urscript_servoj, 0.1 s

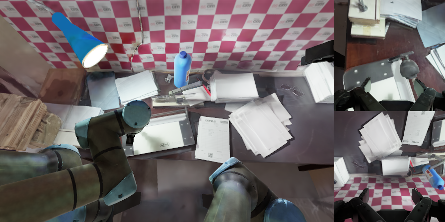R joints 44 -127 110 -95 -71 -40, 370 -367 428, 48 -1 -88, 1 100 -1, 88. L joints 28 -104 143 -120 -73 30, 307 181 70, 19 29 -94, 98 -9 17, 88. Camera 71 -4 748, 43 4 -90, 4 -100 -3
servoj([0.7754, -2.2216, 1.9284, -1.6635, -1.2417, -0.7029]) # right
rq_move(0) # right
servoj([0.4846, -1.8168, 2.5032, -2.0929, -1.2719, 0.5314]) # left
rq_move(0) # left

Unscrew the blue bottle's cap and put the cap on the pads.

servoj([0.2382, -1.7934, 2.5030, -1.8838, -1.1514, 0.4819]) # left
rq_move(1) # left
